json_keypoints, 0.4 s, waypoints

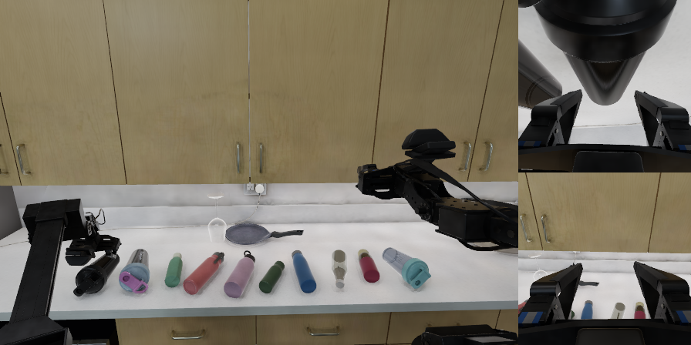R 301 -295 474, 100 -2 8, -2 -100 4, 68. L 652 519 72, 46 8 -88, -1 100 8, 68. Camera -286 13 627, 96 -7 -25, -7 -100 0
{"right": {"points": [181.1, -293.1, 464.4, 301.5, -251.2, 471.9, 299.9, -338.8, 475.3]}, "left": {"points": [595.9, 509.6, 178.1, 651.2, 563.0, 75.9, 652.0, 475.1, 68.5]}}

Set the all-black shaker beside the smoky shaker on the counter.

{"right": {"points": [181.1, -293.2, 464.5, 301.5, -251.3, 472.1, 299.9, -338.8, 475.5]}, "left": {"points": [595.6, 506.4, 165.3, 648.7, 559.8, 62.0, 649.8, 471.9, 54.8]}}
